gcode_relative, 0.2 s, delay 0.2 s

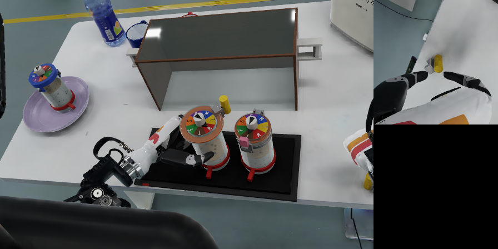R 344 -309 66, 7 -16 -99, 90 44 -1, 24, tips -8 109 204, -9 157 208, -16 119 145, -37 124 145, -55 128 144. L 385 -5 86, 4 -97 -23, 100 4 0, 65, tips -16 103 185, -14 193 188, 1 134 131, 21 141 129, 39 150 128. Camera -16 -215 715, 54 32 -77, 21 -95 -25

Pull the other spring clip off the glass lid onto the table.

T1 G91 G1 X2.8 Y20.0 Z12.9 A0.0 B0.0 C5.9 S31.5
T2 G91 G1 X0.8 Y6.2 Z6.8 A0.3 B0.4 C-5.1 S19.1
